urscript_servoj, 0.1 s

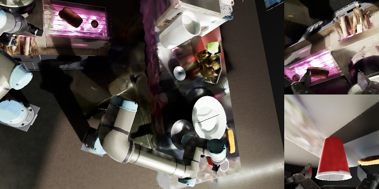R joints 1 -99 98 -141 -95 4, 121 -843 508, -7 -78 -62, 100 -9 0, 88. L joints 73 -128 113 -104 -82 -15, 369 320 419, 49 1 -87, -2 100 0, 88. Camera 0 8 1276, 33 -32 -89, 32 -85 42
servoj([0.0175, -1.7329, 1.7075, -2.4569, -1.6648, 0.0757]) # right
rq_move(0) # right
servoj([1.2825, -2.2277, 1.9680, -1.8174, -1.4292, -0.2629]) # left
rq_move(0) # left

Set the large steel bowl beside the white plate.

servoj([0.0605, -1.7397, 1.6845, -2.3760, -1.6849, 0.0528]) # right
rq_move(1) # right
